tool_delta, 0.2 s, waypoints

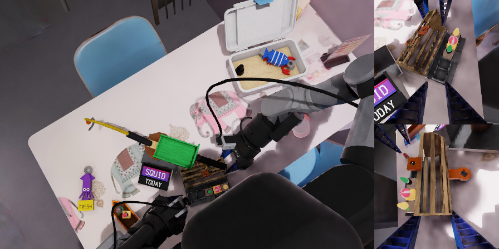R 125 985 91, -58 64 -51, -27 44 86, 52. L -9 948 -24, 54 70 46, 63 3 -78, 33. Camera 1014, 0 97 24, 100 0 0

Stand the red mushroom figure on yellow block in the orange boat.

R500500500500500500488 L531520545485513519501
